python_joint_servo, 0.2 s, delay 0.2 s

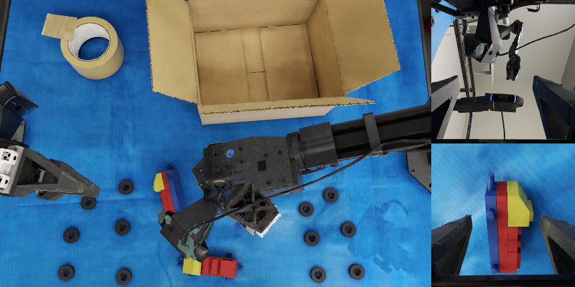R joints 8 30 -6 13 77 -44, -108 -47 51, -19 -22 -96, 64 71 -29, 56. L joints -33 -25 81 -27 -59 -76, -92 189 195, -19 -98 0, 0 0 100, 56. Camera -135 11 681, 21 -2 -98, 1 -100 2
right.servo_j([0.147, 0.528, -0.099, 0.228, 1.340, -0.761])
right.gripper.move(0.056)
left.servo_j([-0.584, -0.445, 1.417, -0.472, -1.030, -1.320])
left.gripper.move(0.056)

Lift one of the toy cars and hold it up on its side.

right.servo_j([0.147, 0.548, -0.056, 0.233, 1.283, -0.779])
